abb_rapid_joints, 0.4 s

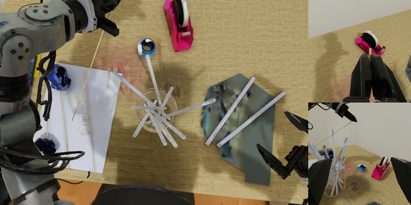R joints 36 -75 -25 -9 87 -34 68, 212 -226 270, 57 81 10, 81 -58 8, 78. L joints -102 55 -31 28 -86 74 8, 424 110 310, 74 -43 -52, -45 -89 11, 2. Camera 149 19 701, 20 -1 -98, 12 -99 4
T_ROB_R: MoveAbsJ [36.3,-75.3,-24.8,-8.7,87.4,-34.0,68.1], vmax, fine, tool0;
T_ROB_R: g_MoveTo 77.8;
T_ROB_L: MoveAbsJ [-102.5,54.7,-31.4,27.8,-85.6,73.9,8.2], vmax, fine, tool0;
T_ROB_L: g_MoveTo 1.7;

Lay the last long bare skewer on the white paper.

T_ROB_R: g_MoveTo 78.6;
T_ROB_L: MoveAbsJ [-98.0,55.9,-29.8,26.8,-88.7,73.7,12.8], vmax, fine, tool0;
T_ROB_L: g_MoveTo 0.0;
